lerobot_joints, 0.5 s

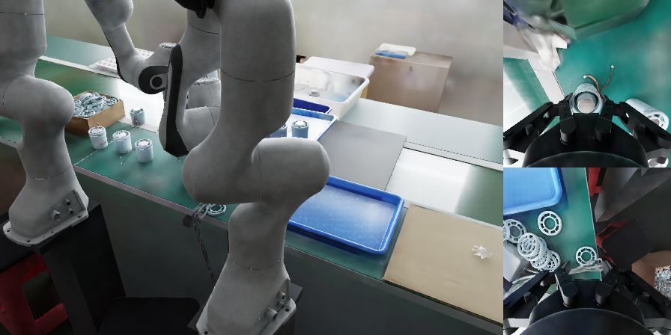R joints 36 -2 14 -169 2 167 104, 213 -60 49, 0 0 -100, -98 18 0, 69. L joints 3 14 -14 -149 10 162 44, 423 208 30, -1 0 -100, -94 34 1, 51. Camera -515 -587 744, 72 40 -57, 48 -88 -1
{"right_j1.pos": 36.2, "right_j2.pos": -2.5, "right_j3.pos": 14.2, "right_j4.pos": -168.9, "right_j5.pos": 1.7, "right_j6.pos": 166.5, "right_j7.pos": 103.8, "right_grip.pos": 81, "left_j1.pos": 2.6, "left_j2.pos": 13.8, "left_j3.pos": -14.2, "left_j4.pos": -148.7, "left_j5.pos": 10.4, "left_j6.pos": 161.5, "left_j7.pos": 43.8, "left_grip.pos": 60}

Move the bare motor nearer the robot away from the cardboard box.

{"right_j1.pos": 36.2, "right_j2.pos": -2.5, "right_j3.pos": 14.2, "right_j4.pos": -169.1, "right_j5.pos": 1.6, "right_j6.pos": 166.8, "right_j7.pos": 103.9, "right_grip.pos": 81, "left_j1.pos": 1.7, "left_j2.pos": 14.4, "left_j3.pos": -13.2, "left_j4.pos": -148.1, "left_j5.pos": 10.5, "left_j6.pos": 161.6, "left_j7.pos": 43.7, "left_grip.pos": 13}
